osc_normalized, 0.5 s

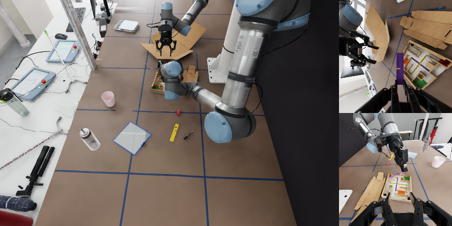R 436 43 167, 0 71 -71, 100 -2 -2, 62. L 469 179 139, 29 -65 -70, -28 64 -71, 21. Camera 372 1111 1020, 2 -57 -82, -100 -3 -1

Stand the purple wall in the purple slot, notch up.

[0.026, 0.175, -0.037, -0.074, 0.586, -0.366, -0.42, -0.003, 0.003, -0.002, 0.000, 0.000, 0.000, 1.00]
